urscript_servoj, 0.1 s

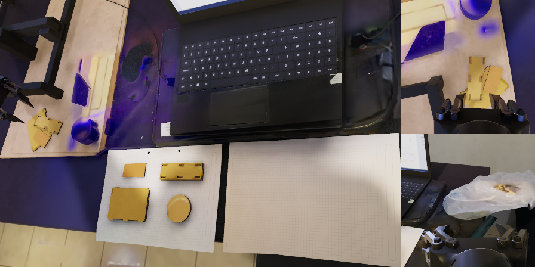R joints 44 -62 -106 138 40 -21 -18, 296 -342 177, 78 20 -59, 25 -97 1, 89. L joints 140 46 -18 -41 -46 -41 41, 404 711 77, -13 9 -99, -98 17 14, 46. Camera 150 -208 716, 26 50 -83, 15 -87 -48
servoj([0.7714, -1.0854, -1.8456, 2.4000, 0.6961, -0.3617, -0.3060]) # right
rq_move(0) # right
servoj([2.4426, 0.7997, -0.3116, -0.7198, -0.8092, -0.7176, 0.7091]) # left
rq_move(122) # left

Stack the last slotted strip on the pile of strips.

servoj([2.4381, 0.8016, -0.3098, -0.7311, -0.8072, -0.7140, 0.7013]) # left
